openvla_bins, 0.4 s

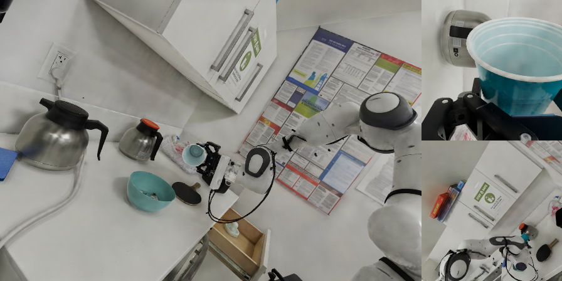R -72 53 903, -87 -36 33, 34 -93 -14, 78. Camera 384, 53 -84 -12

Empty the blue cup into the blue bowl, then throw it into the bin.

149 129 163 90 121 133 225
